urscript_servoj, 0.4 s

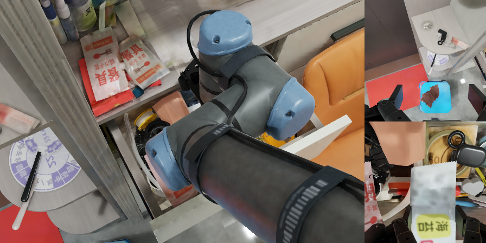R joints -64 -129 -100 -53 95 6, 557 -151 138, -22 -2 -97, 32 -95 -5, 60. L joints -44 -53 -110 -84 70 40, 373 370 644, 50 3 -86, 3 -100 -2, 88. Camera 304 -33 891, 40 -6 -92, -15 -99 0
servoj([-1.1130, -2.2507, -1.7415, -0.9324, 1.6514, 0.1130]) # right
rq_move(82) # right
servoj([-0.7730, -0.9191, -1.9228, -1.4602, 1.2267, 0.6934]) # left
rq_move(0) # left

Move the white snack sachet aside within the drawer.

servoj([-1.0747, -2.2592, -1.7533, -0.9117, 1.6593, 0.1503]) # right
rq_move(193) # right
